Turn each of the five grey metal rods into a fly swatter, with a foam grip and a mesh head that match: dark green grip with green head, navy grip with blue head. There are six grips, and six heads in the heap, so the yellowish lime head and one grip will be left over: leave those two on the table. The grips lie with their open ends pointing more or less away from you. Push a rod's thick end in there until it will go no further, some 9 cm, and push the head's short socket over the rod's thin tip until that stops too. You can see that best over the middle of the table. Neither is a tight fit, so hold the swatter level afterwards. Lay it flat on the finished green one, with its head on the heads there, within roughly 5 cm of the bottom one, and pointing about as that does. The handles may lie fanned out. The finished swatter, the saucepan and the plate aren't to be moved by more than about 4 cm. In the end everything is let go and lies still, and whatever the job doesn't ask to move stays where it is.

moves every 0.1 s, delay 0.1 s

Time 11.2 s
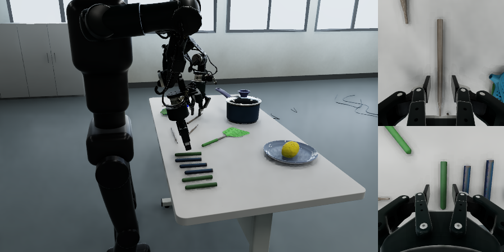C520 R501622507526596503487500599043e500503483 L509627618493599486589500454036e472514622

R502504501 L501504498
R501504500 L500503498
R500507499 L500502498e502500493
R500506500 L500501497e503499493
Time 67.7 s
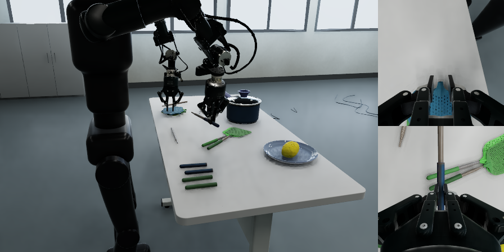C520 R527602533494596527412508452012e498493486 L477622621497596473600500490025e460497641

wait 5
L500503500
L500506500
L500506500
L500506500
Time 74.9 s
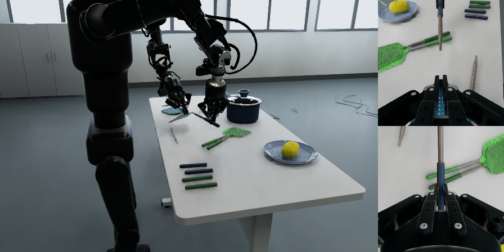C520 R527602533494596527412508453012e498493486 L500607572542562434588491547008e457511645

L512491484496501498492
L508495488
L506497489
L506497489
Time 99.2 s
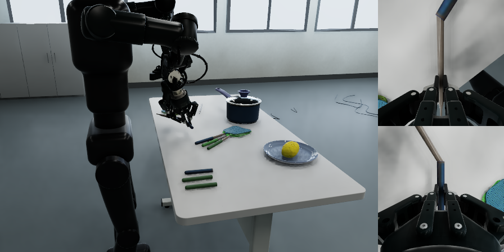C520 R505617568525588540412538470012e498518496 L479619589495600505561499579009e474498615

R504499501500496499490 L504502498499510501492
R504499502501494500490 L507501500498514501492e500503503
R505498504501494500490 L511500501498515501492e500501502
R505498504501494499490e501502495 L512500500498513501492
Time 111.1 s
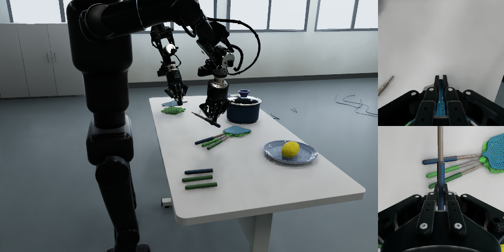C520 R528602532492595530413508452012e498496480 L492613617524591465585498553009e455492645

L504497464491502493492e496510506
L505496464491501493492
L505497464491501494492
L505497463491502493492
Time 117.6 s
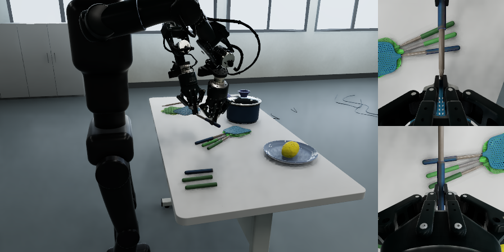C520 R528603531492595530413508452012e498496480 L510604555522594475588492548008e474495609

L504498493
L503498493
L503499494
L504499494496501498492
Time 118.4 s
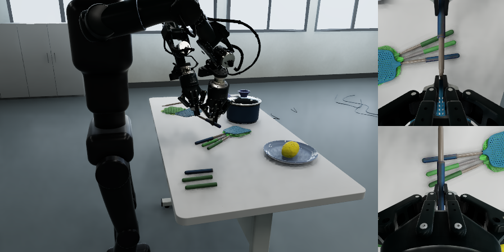C520 R528603531492595529413508452012e498496480 L512604552524592470588492547008e475497610

R498500503 L502497497
R498500503 L502497497
R498500503 L502497497
R498500503 L502498497
R498500503 L502498497
R498500503 L502498497499500499514
R498500503 L502498497499500499512
R498500502 L501498497499501500509
R500501497
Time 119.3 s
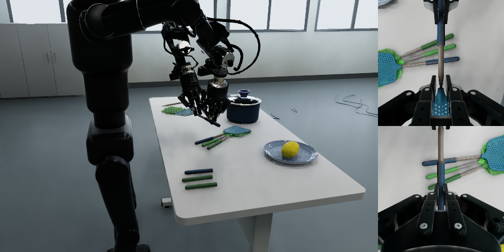C520 R528602532492595531413508451012e498496481 L512603550525591468588493547019e475496610

R501501497 L500501502
R501501497 L500501502
R501500498
L500488501
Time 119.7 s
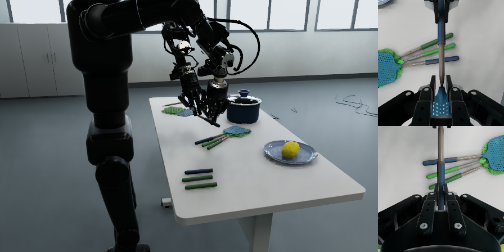C520 R528602532492595530413508452012e498496481 L512603551525592468588492547020e474496611

L500477501
L498478512499494500510
L494486525499489501510
R501502499500504500490e499495507 L492495533500488502506
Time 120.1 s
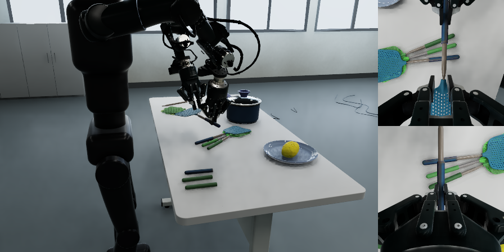C520 R528602532492595530413508452012e498496481 L511596556526592470584493554028e472491615

R502503499500508500490e499495507 L492500535500487503500
R502502500500507500490 L492503533500487503500
R502503501501510501490 L491505534499487503500
R502505500501513501490 L490505535499486503500
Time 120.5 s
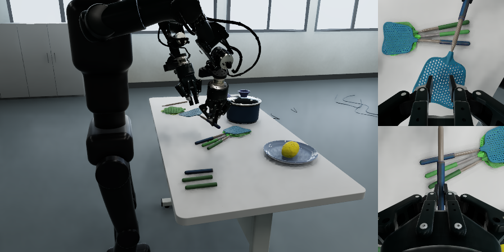C520 R529604531495595531408508462012e498495482 L509596568528593475575495566029e469489623

R501506499501512501490 L491505534500486502500
R501505499501512501490 L491504533500487502500
R502505499501513502490 L489505535499487503500
R501505500501512502490e500502500 L490504534499487503500
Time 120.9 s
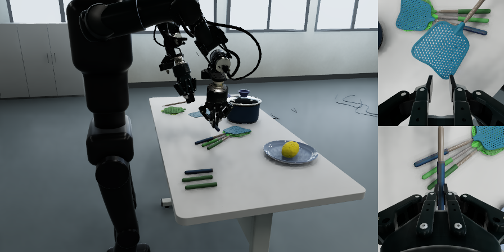C520 R531606529500595532402507480012e498496480 L505598583529594480561498579029e465488631

R502505500501512501490e500501500 L491505534499486503500
R502506499500512501490 L491505534499486503500
R502505499501512501490 L490505534500487503500
R501505499501512501490 L490504534500487502500
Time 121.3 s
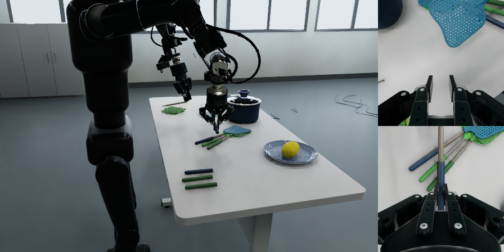C520 R532608528505594533400505500012e499497479 L502600599529595486543500590029e458488640

R501506499501512501490 L490504535499486502500e482504520
R501506500501512501490 L490505534499486503500e482505519
R501505499501512501490 L490505533500486503500
R502505499501513501490 L491504535500486502500
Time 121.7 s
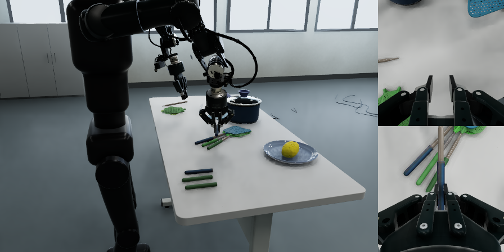C520 R533610526510594533401504516012e499499477 L498602611528596490527502596029e452489646

R502505499501512501490 L491504535500487502500
R501506500501512501490 L491505535499486502500
R501506500501513502490 L491505535499486503500
R501505499501512502490 L490505534500486503500
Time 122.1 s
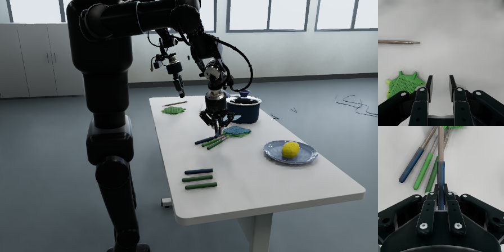C520 R534612525514594531406503534012e499501476 L495603626526596496509502600029e446489651

R502507499501511501490 L491504534500486502500e483506512
R502509500501510501490 L490505535500486502500e482507512
R501510501501509501490 L490505535499486502500
R502513503500505500490 L490505534499487503500
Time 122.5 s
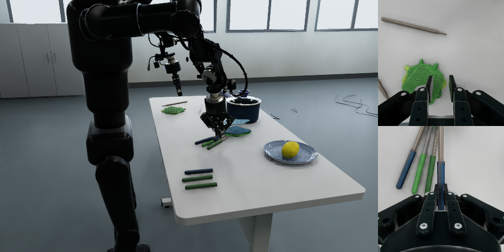C520 R535616524518594530414501550012e499505475 L491605642523597501487502599029e440491655

R501517504 L490505536500486503500
R500517505501501500490 L491505534500486502500
R500516504 L490505534500487502500
R500515504 L490505535500487503500
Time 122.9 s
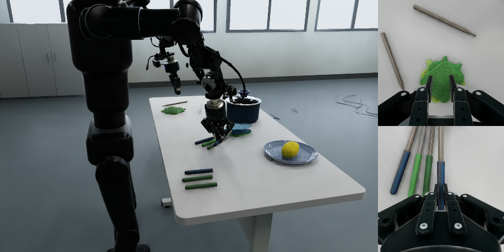C520 R536621524519594529415501552012e500509477 L488607654520598504471502596029e437492657

R500513505 L490504534500487503500e490509506
R500509505 L491509533500488502500e492513506
R501506504 L489514534499488502500
R500503503 L490513527499490502500
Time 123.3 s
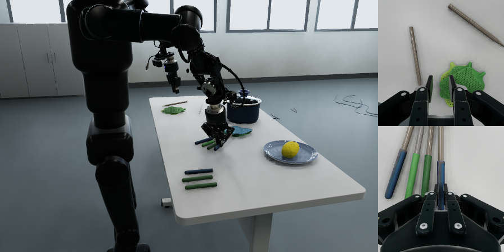C520 R537625525519594529415501552012e500513479 L484609668516599507454501589029e434495658

R500503504 L494515518500494501500
R501503504 L496518512
R500502504 L496518510500499501500
R500501503 L496513508
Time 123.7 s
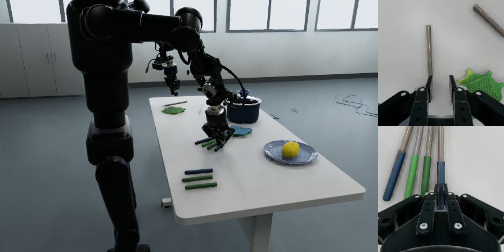C520 R537627526519594529415501552012e500514480 L482615676514599508448501585029e435500659

R500501503 L497511505e496514502
R500501503 L498510504e494514503
R499500502 L495510504
R499500502 L496509504
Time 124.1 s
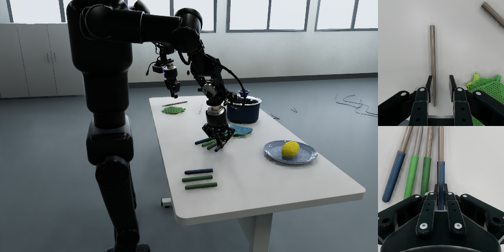C520 R537627526519594529415501552012e500515480 L481619679513599508447500585029e436505659

L499508502
L499508502
L499508502
L499505501e496507501
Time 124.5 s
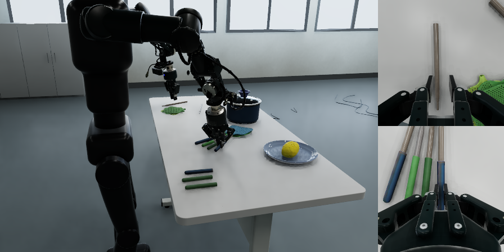C520 R537627526519594530415501552012e500515480 L481622680513599508447500585029e436507659

L499502500e495505502
L498501501
L498501501
hold
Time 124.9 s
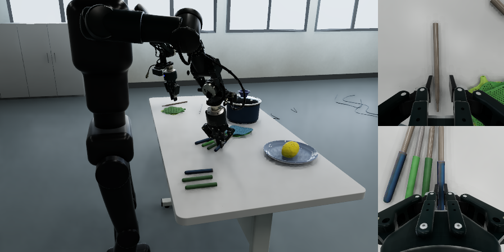C520 R537627527519594530415501552012e500515480 L481623680513599508447500585029e435509659

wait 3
R500500500500500500514
R500500500500500500509
R500500500500500500506
hold
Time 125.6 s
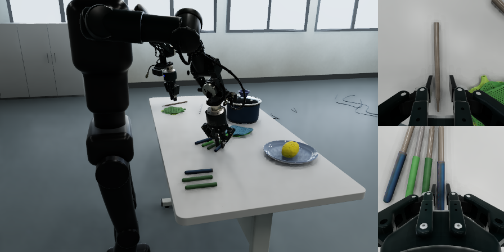C520 R537627527519594530415501552020e500514480 L481623680513599508447500585029e435509659

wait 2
R500487500
R500474500
R500466492500504500514 L499507500500499500500
R498466484499506500514 L498515499
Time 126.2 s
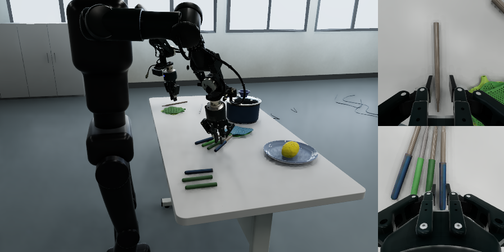C520 R536621526518594529415500553023e500510478 L481623680513599508447500585029e435509659

R498475485499505500509 L498515497
R495486480500507500500 L498509498e497511500
R490494470500510500500 L499506499e495509501
R489496465499512501500 L497506499
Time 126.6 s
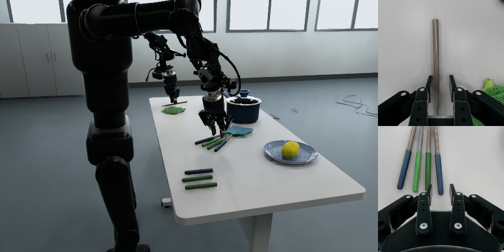C520 R533613519521594527421500561034e498502470 L481628680514599508447500585029e436513659

R488497465499512501500 L498504500
R489497465499512500500 L500503499
R488498466499512501500 L500502499
R488498467499512501500 L500502499500500500471
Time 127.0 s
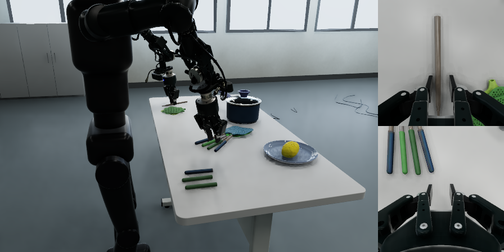C520 R528612504524595522432500573034e494499460 L480629680513599508446500584029e435514659

R488498465499512501500 L500501499500500500471
R488498466499511501500e484498472 L501501498500500500484
R488498466499512501500e483498473 L501501498500500500492
R485499465500513501500 L500501498500500500492e496504501
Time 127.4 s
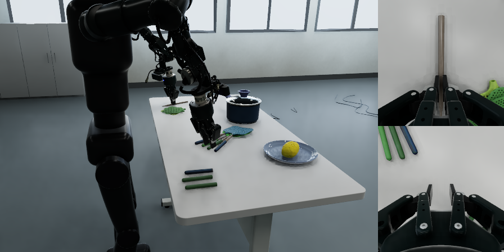C520 R522611489526595516447500585034e488497449 L480629680513599509446500584008e435515659

R486499465499512501500 L500500498499500500492e495505501
R486499465499512502500 L498501499
R487499465499512501500
R488499466499512501500
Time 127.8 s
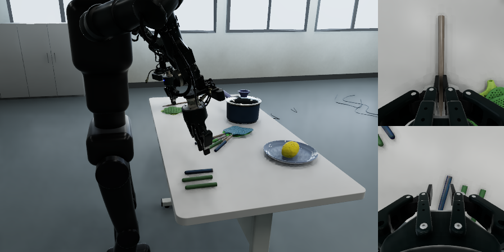C520 R516611474527596510462501592034e482496441 L481629680514599508446501584009e434516659

R488504471500511501500
R490508476500509501500
R490510481499507501500
R494508484499505500500
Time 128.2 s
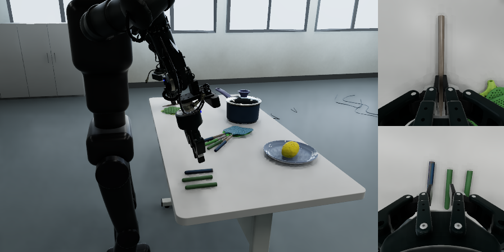C520 R512613465527596507473500596034e477496437 L481629680514599508446501584009e434516659

R494506487499504501500
R497507492
R499508497
R498509499
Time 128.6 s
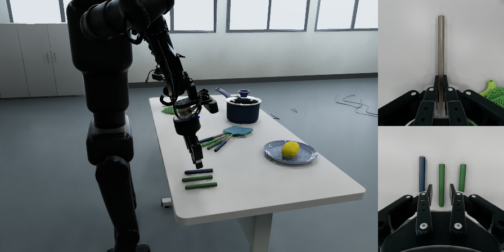C520 R511616461527596505477501597034e477498436 L481629680514599508446501584009e434516659

R498508499
R499508499
R499508499
R499506499
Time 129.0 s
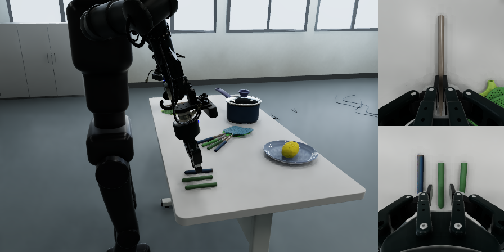C520 R510619461526596505477501597034e479499437 L481629680514599508446501584009e434516659

R499502500
hold
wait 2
R500509500 L499492500
R500519500 L499484499
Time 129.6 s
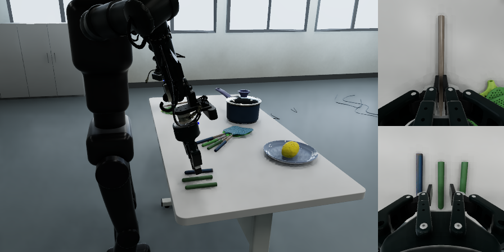C520 R511621461527596505477501597034e480501438 L480629679513599508446500584009e434514659

R498519499 L502477496501501500492
R498514500 L504475494501502499492
R499508500 L506479486500506498492
R499505500 L505484480500509499492
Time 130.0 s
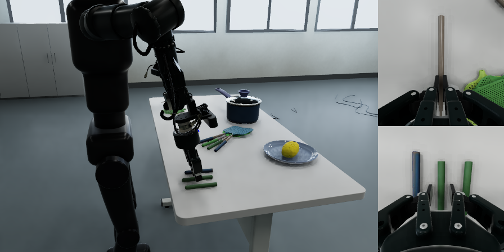C520 R510627461526596505477501597034e483505440 L479621676513599508449500586009e431509660

R500502499500500500467 L505490474501511499492
R500501500500500500467 L506495472501513498492
R500501499500501500480 L504497471501513499492
R500500499500501500488 L504497471501512499492
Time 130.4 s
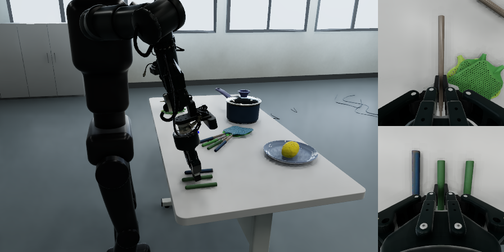C520 R510628461526596505477501597013e483506440 L480619664514599506464499593009e430506661

R500500499500500500488 L505497471501513499492
R500500499500500500488 L505497471501513499492
L506498470501513498492
L506498469501514498492
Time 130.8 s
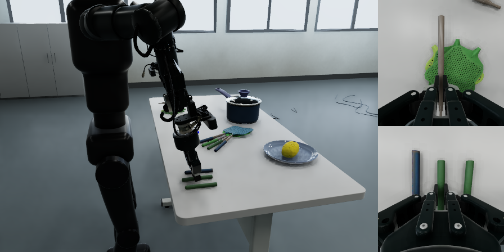C520 R510628461526596505477501597013e482505440 L480619652515599505481498598009e432506660

R500486501500499500490 L505498469501514499492e514496495
R500472503 L506497469501513499492e517495494
R504473516500491499490 L509496468500514498492
R505480527500484498490 L509497468500514498492
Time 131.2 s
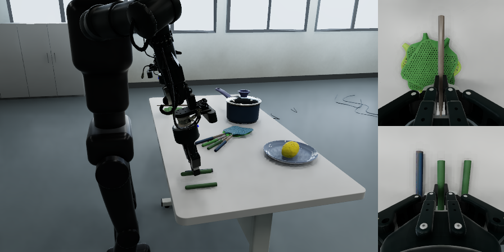C520 R510621462526597506474501597013e481501439 L479620641515599503497497600009e436505659

R504490533500482499490 L507498469501513498492
R503497534500481499490 L507498468501513498492
R503499535500481499490 L506498467500514498492e522498489
R502499535500481500490 L507497467500514498492e525496486
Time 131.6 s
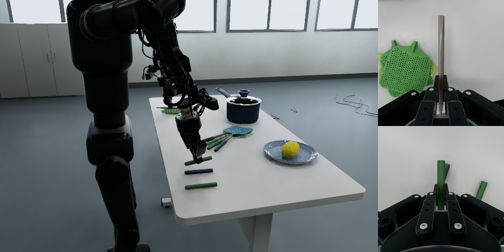C520 R512618475525596511451503587013e484499443 L479620628515599502515496599009e441507656

R503499535500481499490 L509496467501514498492
R504500534500481499490e512504517 L509497466501514498492
R503500535500481499490 L507498465500514498492
R502500534500481499490 L507498465500514498492e525498480
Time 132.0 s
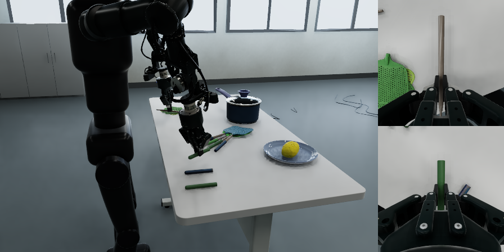C520 R514617489522596518429503570013e490500450 L479620616516599500533494594009e451506650

R501500534500481500490 L507498465500514498492e528495476
R504499534500481499490 L508497464500514498492
R504499533500481499490 L507497463499514498492
R503500534499481499490 L506498462499514499492
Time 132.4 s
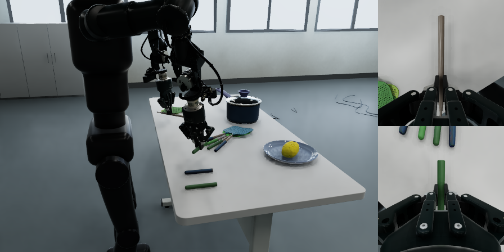C520 R516618505516596524411504545013e495501460 L480620602516599498551493586009e461506640

R503500534499481499490 L509499464499511499492e524496468
R503499535500481499490 L513500465499508498492e524493464
R504499534500481499490 L516498472500505497492
R503499534500481499490 L513499477499503498492
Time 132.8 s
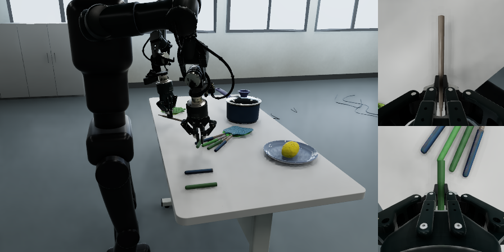C520 R517618518511596526403505523013e498502470 L481621592515599498559493580009e468505631

R503499534500481498490 L510499485
R503499534500481498490 L506498490e506491486
R502500534500481499490 L504498492e507488485
R503500534499481499490 L506497492
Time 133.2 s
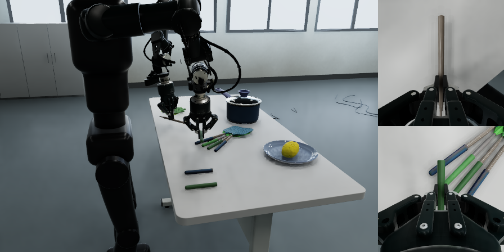C520 R518618532505596528400507496013e499503481 L483621590516599498560493580009e471504626

R502499522500489499490 L504497491
R500499520500492499490e500506511 L504498491
R499500520500490500490 L502499496e503494492
R497501521500491500490 L501500497e503493490
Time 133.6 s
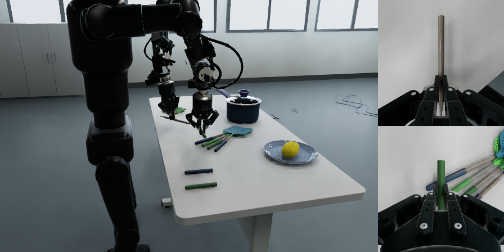C520 R519617542501596528403508478013e499505489 L484621588516599497560493579009e471503624

R498502515500493500490 L502499498
R496501513500495500490
R496502511
R495502509e500507501
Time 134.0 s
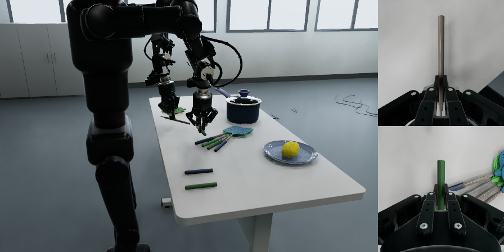C520 R518618549499596528405508470013e499507493 L484621588517599496561493579009e472501622

R496501508e501508498
R495502507
R496502506 Le502496494
R496501507 Le502496494
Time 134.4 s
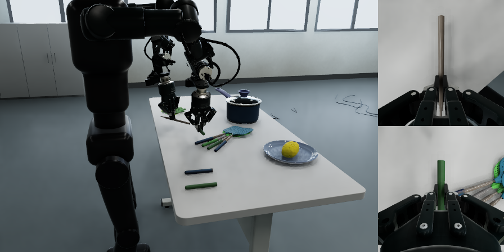C520 R516618551499596528405508469013e499509494 L484621588517599496561493579009e472501621

R497500505
R498501502
hold
hold
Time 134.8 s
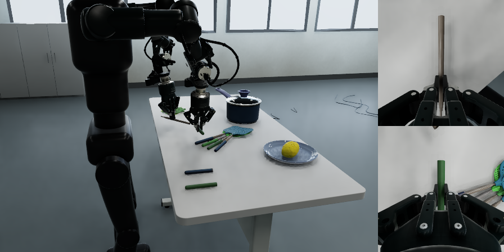C520 R516618552499596528405508470013e499509495 L484621588517598496561493579009e473500620

hold
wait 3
R492499509 L505496495
R485498517 L510492490
R488498513 L509492486
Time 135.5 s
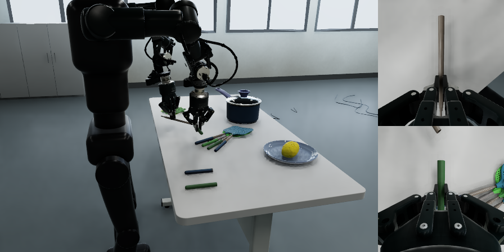C520 R513618556499596528405507470013e499509496 L486619586517599496560493579009e473500619

R497499504 L505496485
L502499487
Re501506493 L501500489
Re502507492 L499500491
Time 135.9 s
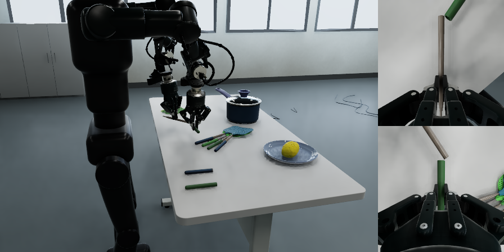C520 R512618557499596528405508469013e498510497 L487618581517598496560493579009e474499616

L499500493e500505501
L498498493e500503502
R501499501 L497497492
R501499501 L497501493
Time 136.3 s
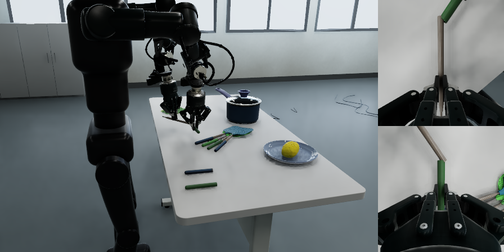C520 R512618557499596528405507470013e499511496 L487618579517599497560492579009e474501615

L496505492
Re501507493 L495502491
R501498503e501508493 L495496492
R500499503501499500490 L496498494498503501492
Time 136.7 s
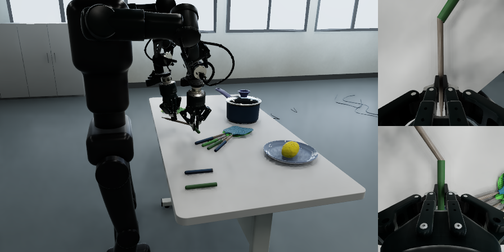C520 R512618556498596527405507469013e499512495 L486618578517598498560491580009e474501614

R502499501500497499490 L500502496498506500492
R503499502500495500490 L504501499498510500492
R503499504501494500490 L507500502499513501492
R504498506501493499490 L511499504499515501492
